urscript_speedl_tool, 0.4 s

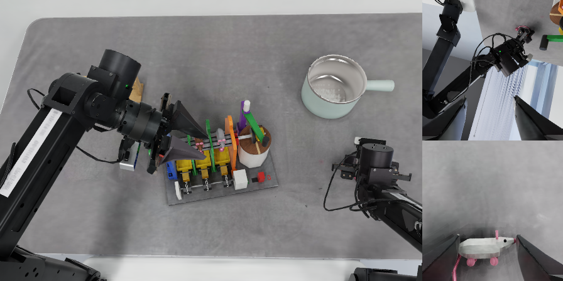R 386 844 310, 36 74 57, 93 -23 -28, 51. L -36 552 243, 85 49 -18, 5 27 96, 41. Camera 866, -3 91 41, 100 3 0

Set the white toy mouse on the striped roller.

speedl(in_tool([0.024, 0.010, -0.033, 0.00, 0.00, 0.00]), a=5) # right
rq_move(128) # right
speedl(in_tool([0.000, 0.000, 0.000, 0.00, 0.00, 0.00]), a=5) # left
rq_move(136) # left
